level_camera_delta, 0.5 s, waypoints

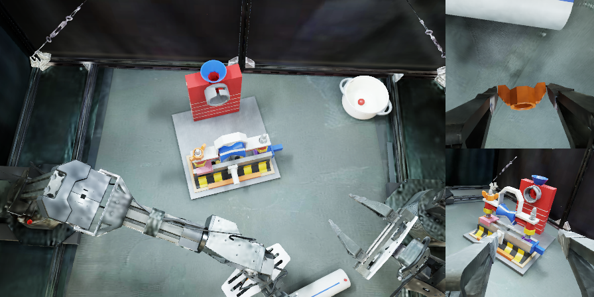R 236 722 144, -76 -5 65, 64 -22 73, 59. L 73 900 25, 11 98 -16, -81 -1 -59, 49. Camera 943, 0 93 36, 100 0 0

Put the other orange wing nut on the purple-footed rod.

R492498495530504478501 L492440511477483483458
